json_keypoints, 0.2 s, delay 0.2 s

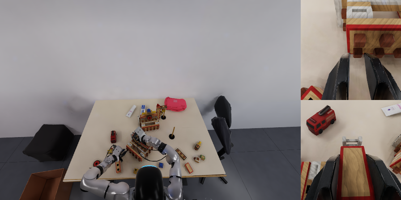R 386 111 144, 52 68 -52, 80 -60 1, 31. L 296 193 55, 69 -53 -49, -61 -80 0, 17. Camera -61 -8 1004, 70 1 -72, 2 -100 1
{"right": {"points": [324.1, 29.5, 206.6, 365.7, 126.7, 144.3, 406.7, 95.8, 144.6]}, "left": {"points": [213.3, 256.7, 114.3, 285.0, 178.5, 55.1, 307.7, 208.2, 55.1]}}

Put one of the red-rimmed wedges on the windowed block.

{"right": {"points": [323.9, 28.2, 198.9, 377.8, 116.0, 136.6, 393.7, 104.0, 136.6]}, "left": {"points": [213.5, 256.5, 114.2, 285.1, 178.2, 55.1, 307.8, 207.9, 55.0]}}
